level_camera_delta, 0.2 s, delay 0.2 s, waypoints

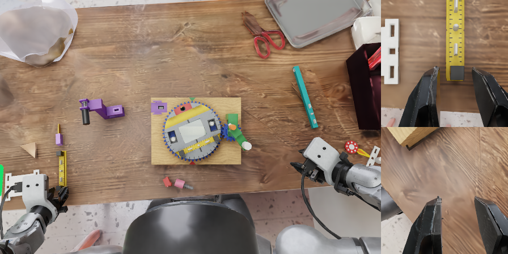R 260 643 83, -47 80 38, 60 -3 80, 31. L -342 715 11, -7 83 55, 99 0 13, 31. Camera 737, 0 97 24, 100 0 0

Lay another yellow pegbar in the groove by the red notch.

R499500500500499501501 L501500503501500499469
